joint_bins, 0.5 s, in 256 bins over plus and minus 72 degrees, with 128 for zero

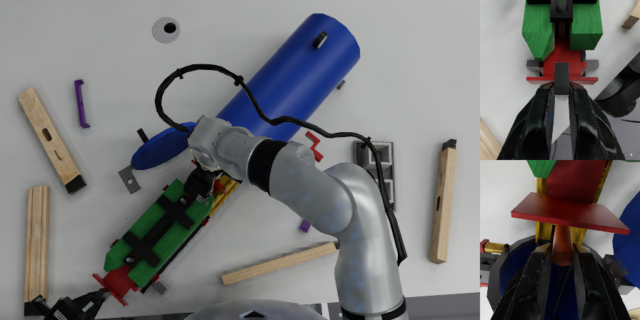R joints -112 -11 117 23 39 4 58, 287 40 113, 5 1 -100, 54 84 4, 17. L joints 85 47 42 -32 -35 -6 -51, 74 241 116, 52 -48 -71, -68 -73 0, 10. Camera 123 12 839, 23 -1 -97, -4 -100 0

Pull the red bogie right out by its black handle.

132 131 129 130 127 129 125 31 128 128 128 128 128 128 128 11
